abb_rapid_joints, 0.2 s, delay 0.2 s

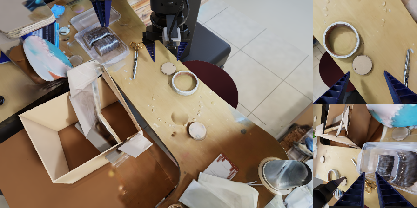R joints -37 -5 33 -87 -24 69 -45, 415 99 116, 39 46 -80, 10 -88 -46, 23. L joints -8 15 -10 -107 -2 95 23, 321 280 41, 21 27 -94, 79 -62 0, 74. Camera 626 575 549, -30 -34 -89, -75 67 0
T_ROB_R: MoveAbsJ [-37.3,-4.7,32.8,-86.8,-24.0,69.4,-45.4], vmax, fine, tool0;
T_ROB_R: g_MoveTo 23.4;
T_ROB_L: MoveAbsJ [-7.9,15.4,-10.4,-107.1,-2.3,95.5,22.9], vmax, fine, tool0;
T_ROB_L: g_MoveTo 74.2;

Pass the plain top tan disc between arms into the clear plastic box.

T_ROB_R: MoveAbsJ [-37.3,-4.7,32.9,-86.8,-24.0,69.3,-45.3], vmax, fine, tool0;
T_ROB_R: g_MoveTo 22.2;
T_ROB_L: MoveAbsJ [-7.7,19.0,-12.7,-105.8,0.6,93.3,19.7], vmax, fine, tool0;
T_ROB_L: g_MoveTo 73.7;
